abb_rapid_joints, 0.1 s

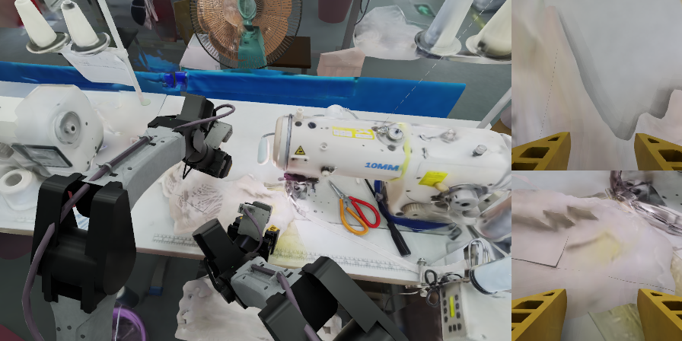R joints 47 126 67 6 52 43, 407 19 19, 83 -26 -50, -27 -96 4, 46. L joints -7 130 107 -41 5 9, 539 156 69, 42 -13 -90, -29 -96 0, 42. Camera 94 -8 670, 59 7 -80, 13 -99 0
T_ROB_R: MoveAbsJ [47.0,125.8,66.7,6.2,51.7,43.0], vmax, fine, tool0;
T_ROB_R: g_MoveTo 46.4;
T_ROB_L: MoveAbsJ [-6.6,130.5,107.1,-41.2,5.1,9.2], vmax, fine, tool0;
T_ROB_L: g_MoveTo 42.1;

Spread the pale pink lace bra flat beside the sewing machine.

T_ROB_R: MoveAbsJ [47.0,126.9,67.0,6.2,49.0,44.3], vmax, fine, tool0;
T_ROB_R: g_MoveTo 45.7;
T_ROB_L: MoveAbsJ [-6.7,130.8,107.2,-41.4,4.8,9.1], vmax, fine, tool0;
T_ROB_L: g_MoveTo 42.4;
